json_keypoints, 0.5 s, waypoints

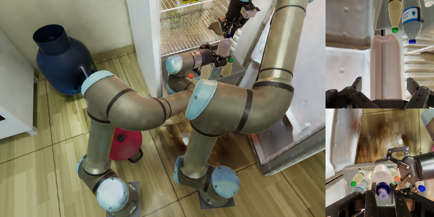R 568 -332 648, 4 1 -100, -17 99 1, 28. L 569 -337 545, 41 -89 -21, 91 42 0, 87. Camera -127 22 1187, 53 -3 -85, -10 -99 -2
{"right": {"points": [563.7, -333.8, 767.6, 572.5, -355.8, 647.6, 564.4, -308.7, 647.8]}, "left": {"points": [520.3, -230.6, 570.6, 617.8, -314.8, 545.1, 520.6, -359.6, 545.6]}}

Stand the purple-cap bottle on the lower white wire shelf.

{"right": {"points": [563.7, -333.7, 767.7, 570.1, -342.1, 647.8, 566.8, -322.3, 647.9]}, "left": {"points": [519.9, -231.1, 570.5, 598.6, -324.1, 545.2, 538.9, -351.5, 545.5]}}
